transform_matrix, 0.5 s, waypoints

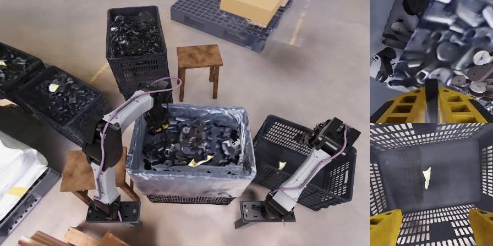R 360 -668 406, 21 -21 -96, -56 -82 6, 73. L 338 126 657, 2 -7 -100, 51 -86 7, 12. Camera -137 22 1464, 52 0 -85, 0 -100 0
right matrix: 0.799 -0.564 0.208 0.360 -0.527 -0.824 -0.210 -0.668 0.290 0.058 -0.955 0.406; gripper: 0.073
left matrix: 0.861 0.508 0.017 0.338 0.508 -0.858 -0.073 0.126 -0.022 0.071 -0.997 0.657; gripper: 0.012

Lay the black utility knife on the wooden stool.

right matrix: 0.783 -0.595 0.183 0.342 -0.565 -0.802 -0.193 -0.593 0.262 0.048 -0.964 0.510
left matrix: 0.822 0.569 0.016 0.322 0.568 -0.820 -0.072 0.248 -0.028 0.068 -0.997 0.704; gripper: 0.006
